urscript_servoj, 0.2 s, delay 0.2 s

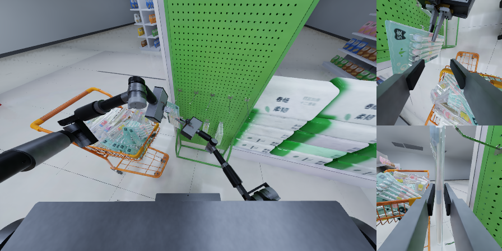R joints 117 -98 -111 -55 118 38 -114, 664 70 811, 54 82 17, 83 -55 0, 11. L joints -149 -77 161 -112 -39 102 22, 602 133 919, 44 -12 -89, -86 23 -45, 39. Torso joints 416. Base. Camera 145 0 1358, 64 0 -77, 0 -100 0
servoj([2.0498, -1.7116, -1.9353, -0.9609, 2.0554, 0.6681, -1.9923]) # right
rq_move(220) # right
servoj([-2.6065, -1.3497, 2.8039, -1.9605, -0.6765, 1.7768, 0.3920]) # left
rq_move(132) # left
set_torso([0.416])
set_base([0.000, 0.000, 0.0000])

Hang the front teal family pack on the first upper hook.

servoj([2.0716, -1.7115, -1.9293, -0.9333, 2.0671, 0.6740, -2.0007]) # right
rq_move(255) # right
rq_move(130) # left
set_base([0.000, 0.000, -0.0004])
